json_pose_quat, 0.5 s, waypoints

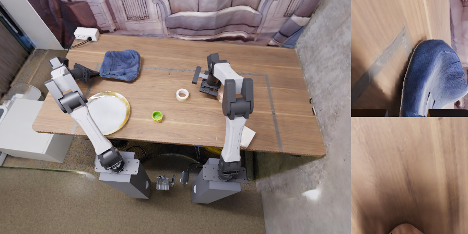R 459 -225 23, 26 -1 -96, 94 -23 26, 74. L 484 445 57, 74 -41 -53, 45 -29 85, 9. Camera -196 -18 897, 47 1 -88, 7 -100 2
{"right": {"position": [0.459, -0.225, 0.023], "rotation": [0.089, 0.776, 0.616, 0.100], "gripper": 0.074}, "left": {"position": [0.484, 0.445, 0.057], "rotation": [0.413, 0.762, 0.430, 0.252], "gripper": 0.009}}

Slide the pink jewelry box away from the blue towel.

{"right": {"position": [0.429, -0.308, 0.033], "rotation": [0.080, 0.842, 0.528, 0.077]}, "left": {"position": [0.563, 0.357, 0.038], "rotation": [0.421, 0.743, 0.458, 0.244], "gripper": 0.000}}
